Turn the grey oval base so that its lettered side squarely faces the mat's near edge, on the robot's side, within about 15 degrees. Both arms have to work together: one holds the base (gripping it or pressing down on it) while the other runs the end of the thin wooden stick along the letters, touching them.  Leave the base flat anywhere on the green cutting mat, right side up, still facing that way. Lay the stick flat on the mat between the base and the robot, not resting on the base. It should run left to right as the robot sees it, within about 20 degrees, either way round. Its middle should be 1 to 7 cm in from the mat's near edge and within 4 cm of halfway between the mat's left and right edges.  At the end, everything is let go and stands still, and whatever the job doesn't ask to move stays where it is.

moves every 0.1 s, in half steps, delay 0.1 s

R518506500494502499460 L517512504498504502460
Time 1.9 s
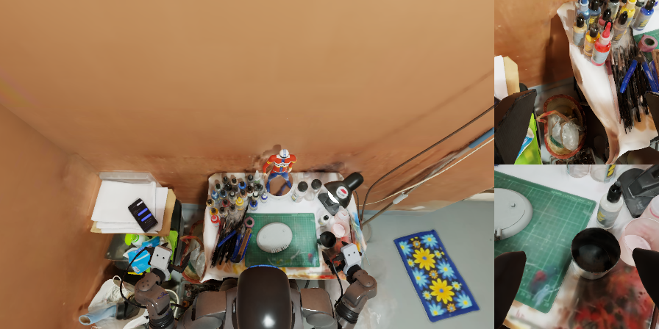C565 R575748286467558575592503538082e563734219 L440727287532562572593495464082e440725219

R534512503487504495460 L533524509496510502460
R565522504477508492460 L564544518493520507460
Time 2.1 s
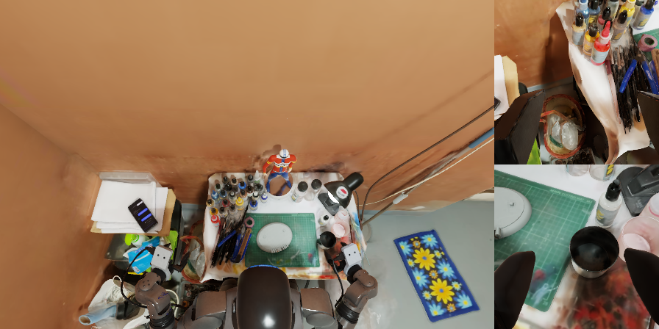C565 R578749286468560573593503537049e565733219 L443729287533562571592494462050e441725219

R583528504471510489468e566460517 L585558524489526509478
R597532504469514487480e571452523 L599566528489528511491
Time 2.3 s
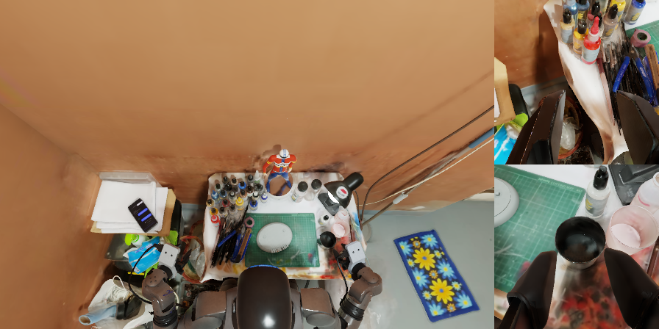C565 R585751286473568568594502535025e570730221 L450734289537565566589495455030e442727221

R593534505469514491493 L601568526487530509500
R587536505471514493500 L603564524487532509500e490508543
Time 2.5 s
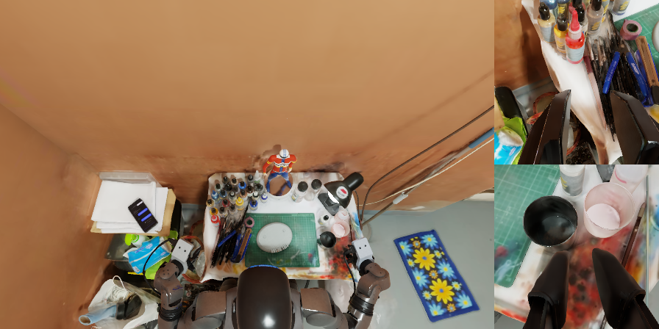C565 R593754286478576562595502531018e576726224 L459740292540569561586495448029e442728223

R587536503473512491500 L605562522487534511500e488508558
R582542500475512490500 L614558517487538511500
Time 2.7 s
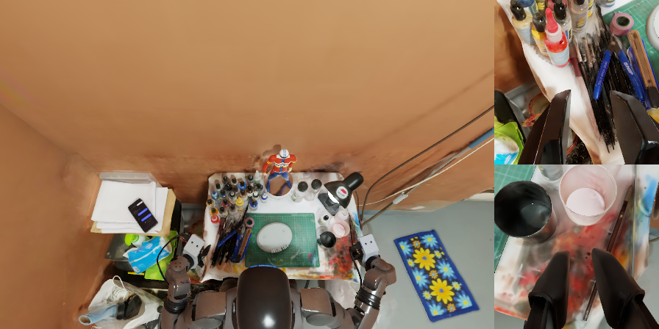C565 R600758287481581556596503528018e580724227 L467746295543572554581497441029e441730228

R576544498475512490500 L616556516487540511500
R564540500479510490500 L614554513485542514500
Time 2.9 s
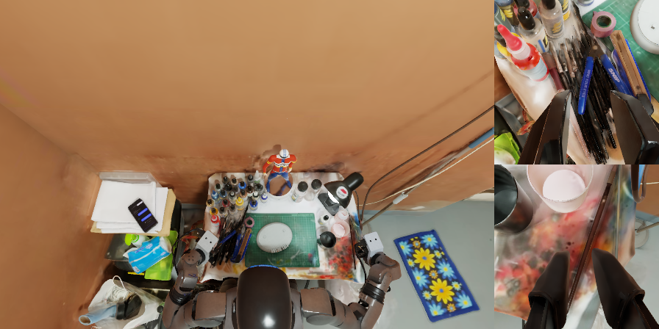C565 R606762288484585550597503525018e582722232 L479750297547574547573497432029e441731236

R556536496481508492500 L611554507482542516500
R542526498487504493500 L607550505484540518500
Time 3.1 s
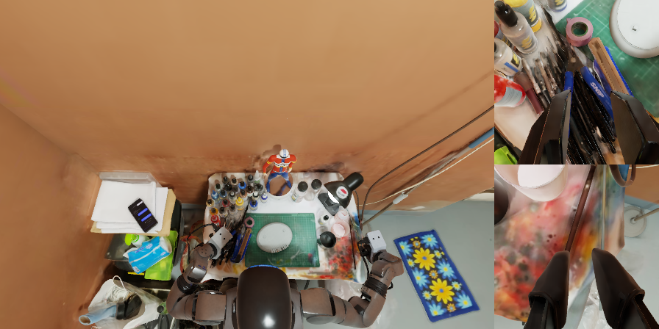C565 R610765288487588546597503523018e583721236 L489754298550578538564497423029e444732246

R534518499491502493500 L603548506484538518500
R520506500495502494500 L597548506486532520500
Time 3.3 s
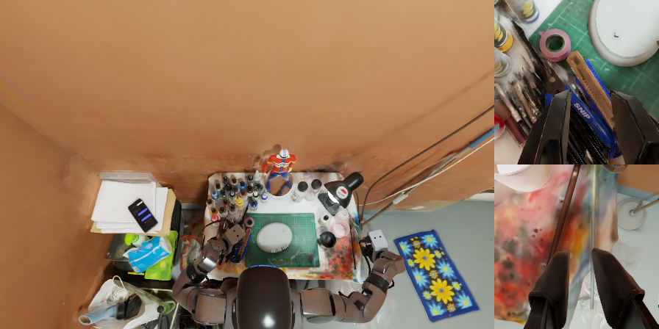C565 R613768287488590543598503522018e583721238 L499758298550582529554496416029e449733255

R514496503 L593546509488528519500
R511492505 L577542508492522519500
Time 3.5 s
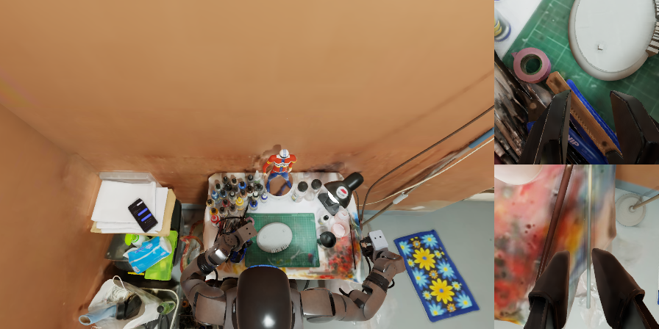C565 R613769287488590542598503522018e583721239 L509762299549585520546495412029e455733262

R509490505 L563536512494516519500
R509488507e508488499 L545524511497510514500
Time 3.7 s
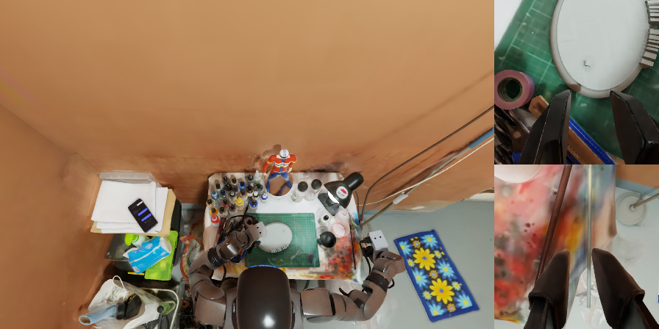C565 R613769287488590541598503521018e584721239 L514766299545588515542494409029e460733266

R509488507e508486499 L533514513501506510500
R505488510 L519502510502504504500
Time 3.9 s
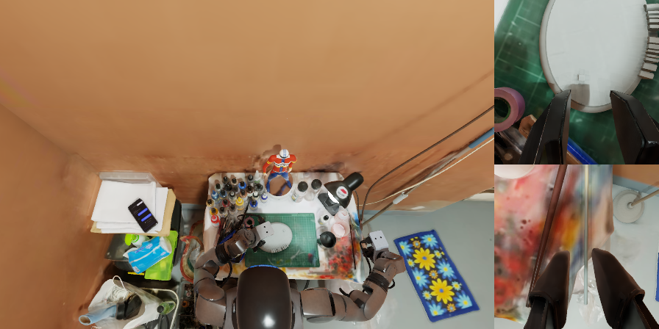C565 R614769286490591540598501521018e584720238 L517769299542590512541494409029e464733268

R503490510 L511494511506504501500e503490514
R505488508 L507490509506502499500
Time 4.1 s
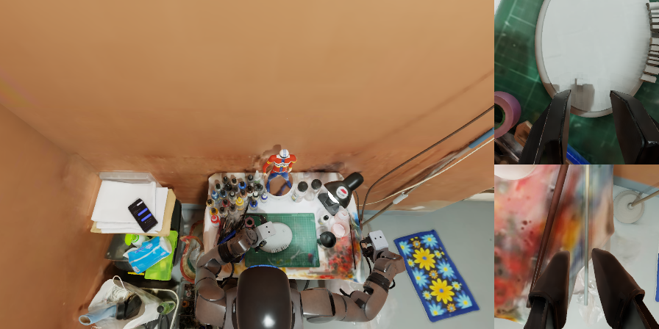C565 R614769286490591541598502521018e584720238 L518770300540590513541495409029e464733268

R507488507 L509488505
R507488507 L509488507
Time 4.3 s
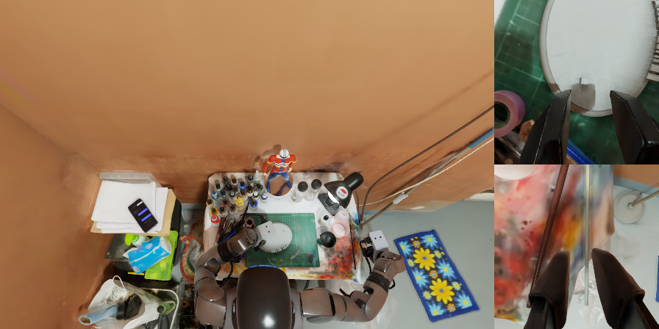C565 R614769286490591540598502521018e584720238 L517770299540591513541495409029e464732269

R505488510 L509488507
R505488510 L507488509506502497500
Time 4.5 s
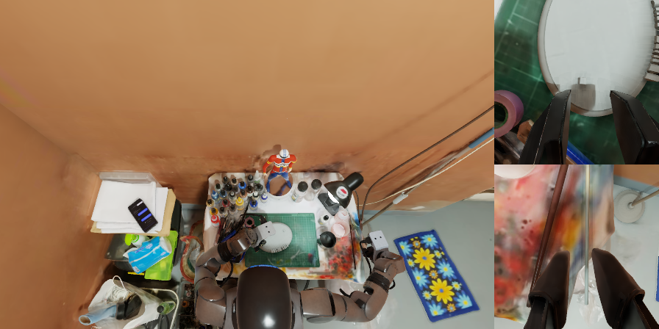C565 R614769286490591540598502521018e584720238 L517770299540591513541495409029e464732269

R505488510 L507486509506502497500
R505488510 L509486509506502497500
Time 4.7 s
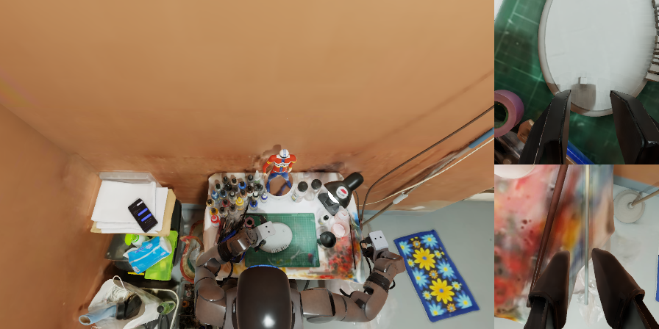C565 R614769286490591540598502521018e584719238 L518770299540591513541495409029e464732269

R505488510 L509486507504502498500
R505490508 L507488507
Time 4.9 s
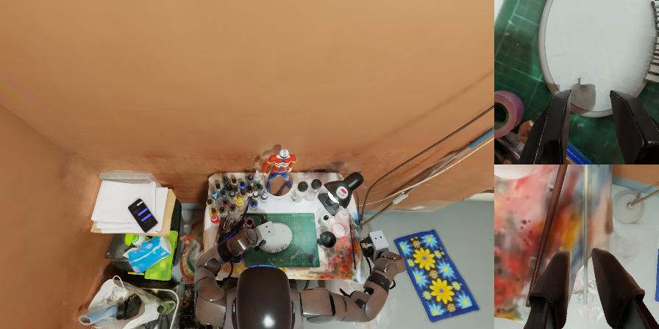C565 R614769286490591540598501521018e584719238 L517770299540591513541495409029e464732269

R505490508 L507488509506502497500
R505490508 L509486509506502497500
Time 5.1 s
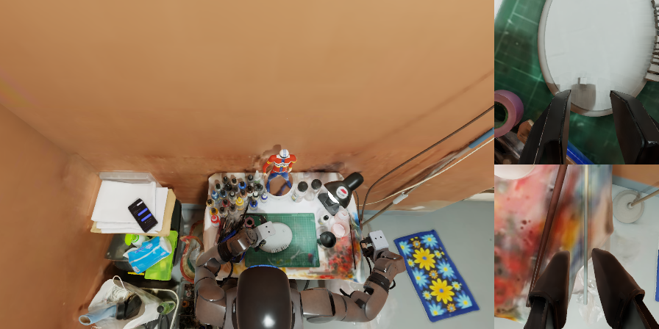C565 R614769286490591541598501521018e584719238 L517770299540591513541495409029e464732269

R505498512 L511492511506502497500
R505506514 L509498511
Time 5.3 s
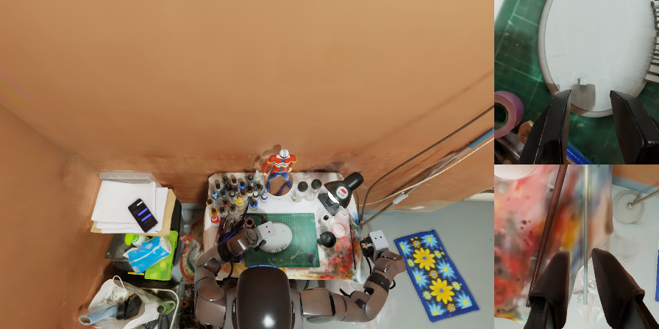C565 R614769287490591541598501521018e584719239 L518770299540591513541495409029e464732269

R505514510 L511502513506502497500
R504518504 L511502511504504498500
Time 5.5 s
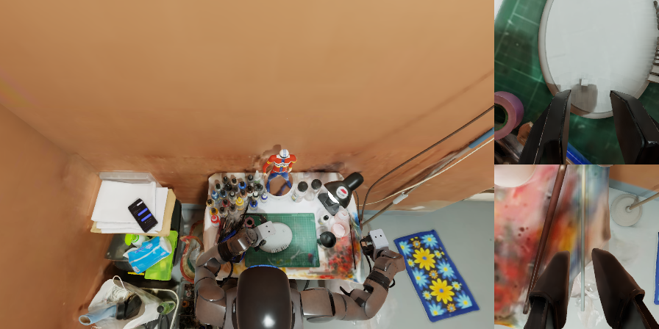C565 R615769288490590542598501521018e584720240 L518771300541591513541494409029e464732269

R502518504 L509502511
R502518504 L509500511506502497500
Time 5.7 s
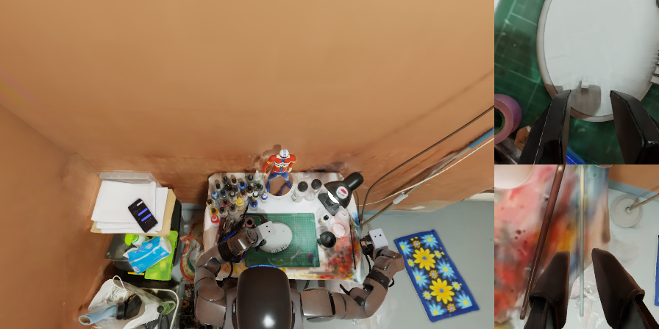C565 R615770289490590543598501521018e584720241 L518772300541591512541494409029e464732269

R502514502 L509496513506502497500
R502514500 L509496511506502499500
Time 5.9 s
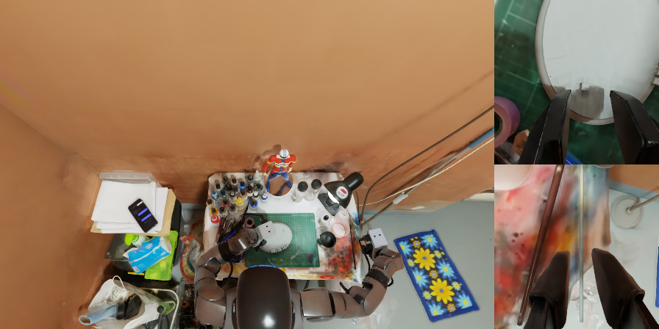C565 R615772289490590543598501521018e584720242 L518773300541590512541494409029e464733268

R502514500 L509496509506502499500
R500514500 L507494511508502499500
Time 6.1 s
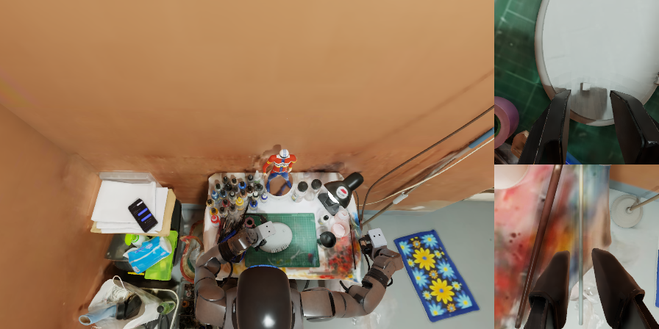C565 R615773290490590543598501521018e584721242 L518774300540591512541494409029e464733268

R500512500 L509494509506502497500
R500512500 L509494509506502497500
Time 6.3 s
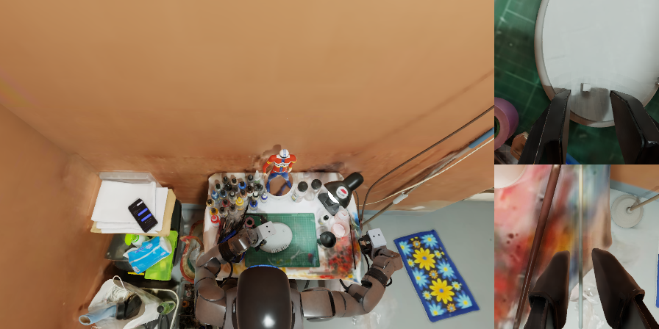C565 R615774290490590543598501521018e583721243 L518774300541591512541494409029e464733268

R500510500 L507496509
R500512500 L507496509506502499500e497490510
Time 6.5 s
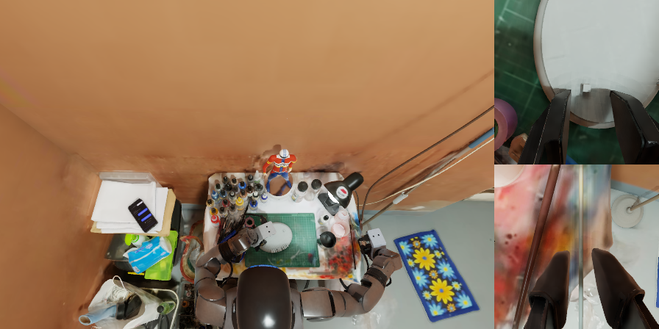C565 R615775290490590543598501521018e583721243 L518775300541590512541494409029e464733268

R500508500 L507494509506502499500e497490512
R500508500 L511492505
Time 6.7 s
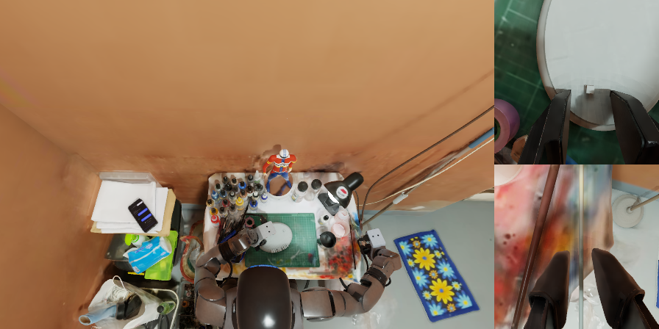C565 R615775290490590543598501521018e583721244 L518775301540590514541495409029e464732268

R500510500 L509496505
R500512500 L509498505
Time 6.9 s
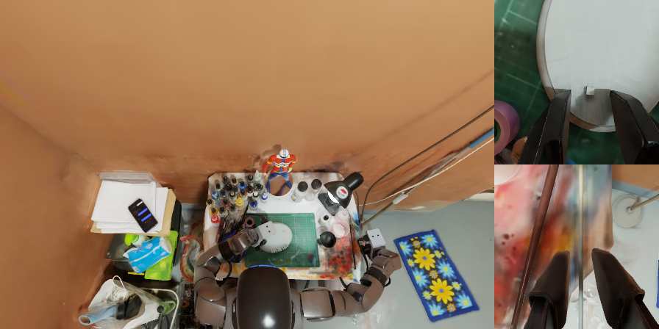C565 R615776290490590543598501521018e583721244 L519775301541590514541495409029e463732269

R500512498 L506500503
R500512498 L504502504
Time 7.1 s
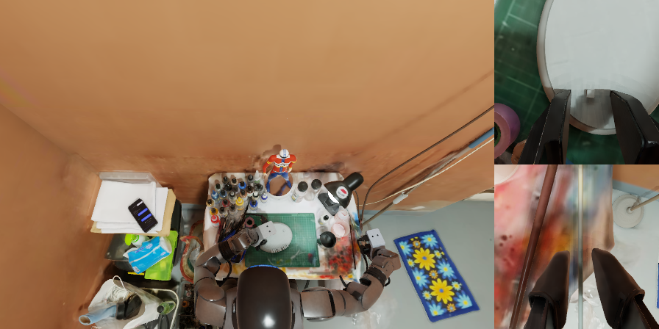C565 R615776290490590543598501521018e583721245 L519775301542590514541496409029e463732269

R498512500 L504504502
R498508500 L504504500
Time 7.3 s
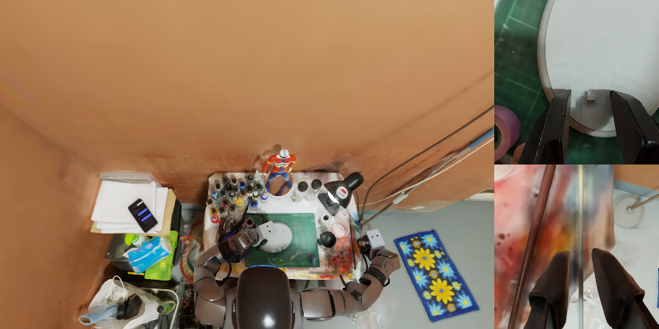C565 R615777290490590543598501521018e583722245 L520775301542589515540496409029e463732269

R500506498
R500502500500498500482 L500502500500502502471
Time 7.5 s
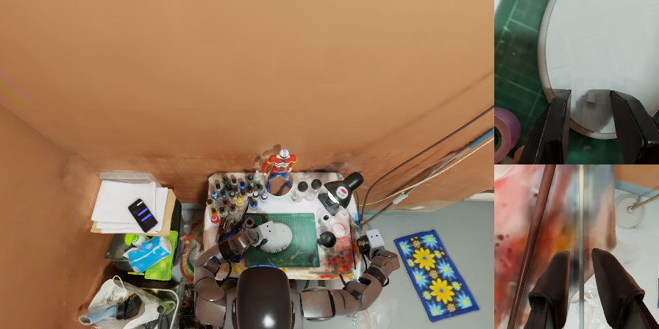C565 R615778290490590543598501521018e583722245 L520775302543589515540496409029e463732269

R500504498498498500482 L500502500500502502471
R500502498498500498494 L500502496498502502484
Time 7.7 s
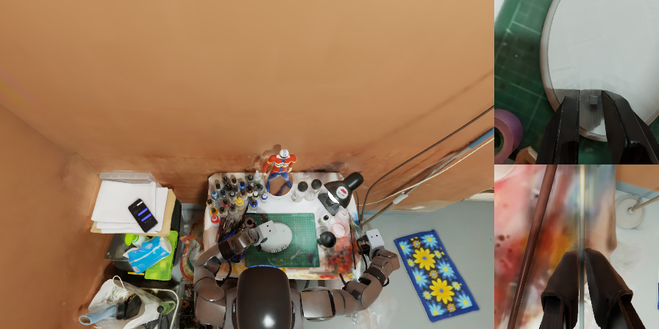C565 R615777290490590543598500521003e583722245 L520775302544589515540496408006e463732269

R498502498 L498502498500502504495
R498502498 L498502498500500504495
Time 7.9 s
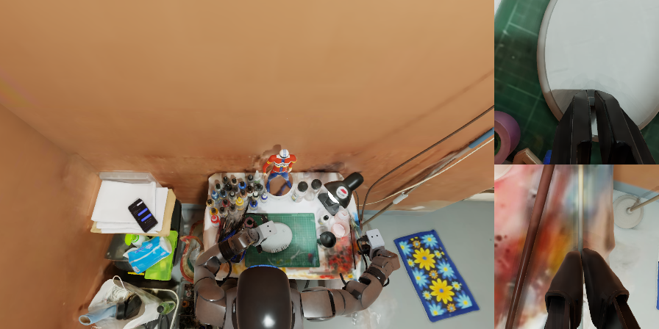C565 R615777290491590543598500521003e583722245 L520775302544589515540496408006e463732269

R498504498 L498502498500500504495
R498504498
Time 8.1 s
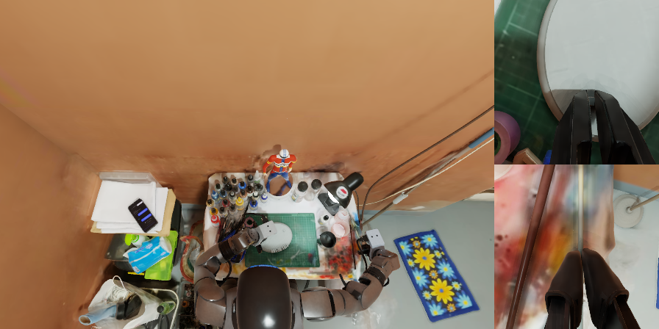C565 R615777290491590543598500521003e583722245 L520775302544589515540496408006e463732269

R498504498 L496504498
R498504498 L496504498
R498504498 L498502498
R498504498 L498502498
L498502496
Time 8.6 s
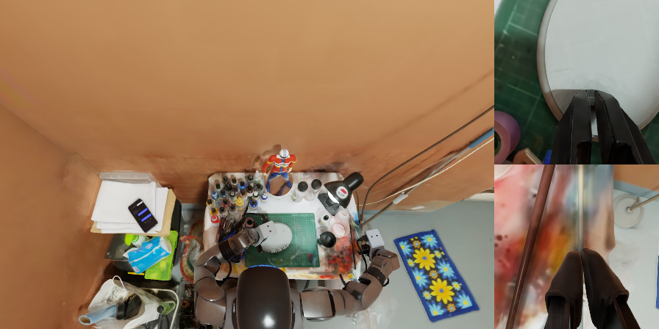C565 R615777290491590543598500521003e583722245 L520775302544589515540496408006e463732269

L498502496
L498502498
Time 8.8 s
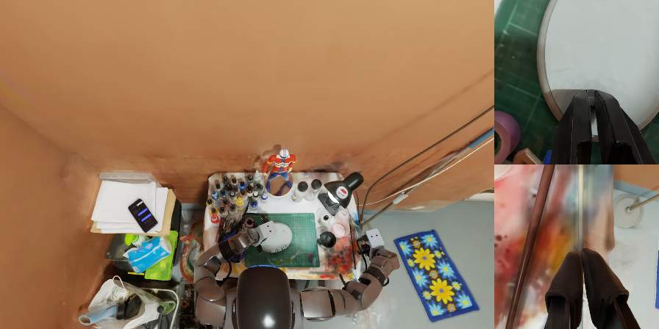C565 R615777290491590543598500521003e583722245 L520775302543589515540496408006e463732269

L498502498
L498502496
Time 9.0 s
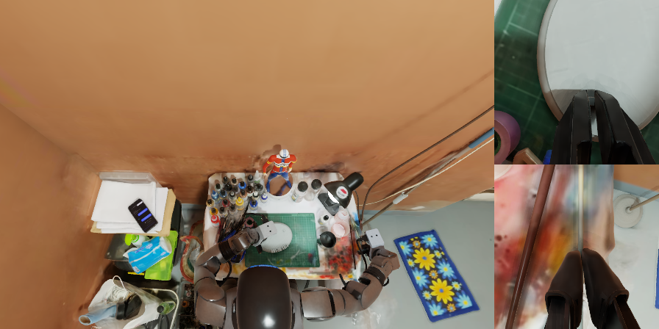C565 R615777290491590543598500521003e583722245 L520775302543589515540496408006e463732269

L498502496
L498502496
L498502496
R503498486 L498498496
R505494471 L498492498
R511492449 L498486498498504502495
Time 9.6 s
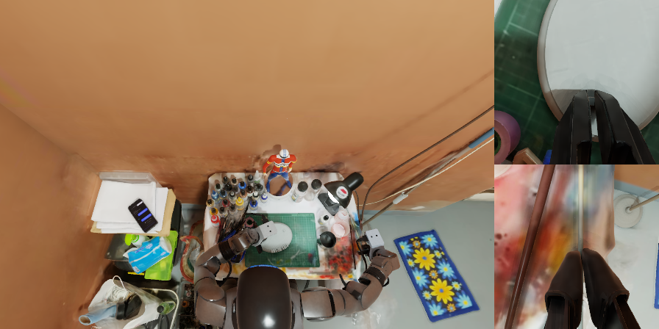C565 R616778289491590542597499522003e583722244 L520775302543589515540496408006e463732269

R516490436 L498480500
R517490432 L503476508502514500495
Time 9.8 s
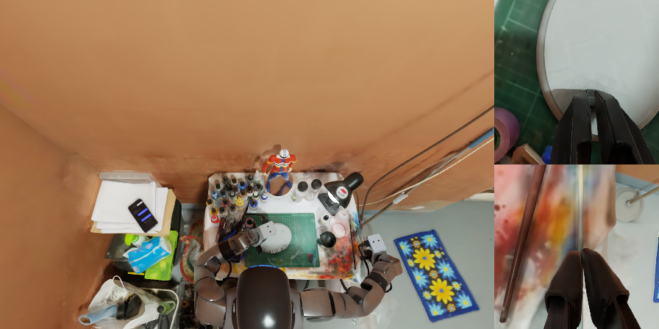C565 R617778281492591540598500522003e583721239 L519775301541590513540495408006e463732269

R517490434506500501498 L508474515504522500495
R518484438508500501498 L514476519506530497495
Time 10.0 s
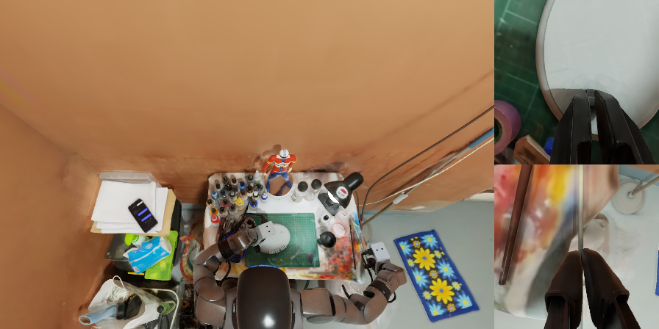C565 R619778273491592539598500522003e583721234 L518774302540591511536496407006e462730271

R520478438508500501498 L516482515504530496495
R522460443510498501498 L514486515504530496495
